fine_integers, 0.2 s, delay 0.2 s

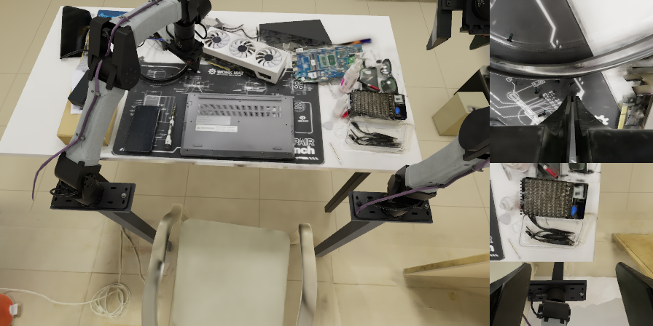R 276 -443 314, 47 -1 -88, 2 -100 2, 87. L 448 175 21, 12 18 -98, 89 -46 2, 3. Camera -240 -13 773, 42 1 -91, 4 -100 1
27599,-44327,31396,30322,373,7536,8700,44813,17473,2147,-25925,-15707,-3028,276

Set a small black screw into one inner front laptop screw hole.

27591,-44326,31396,30324,375,7533,8700,44374,17990,1853,-24891,-16782,-2770,18
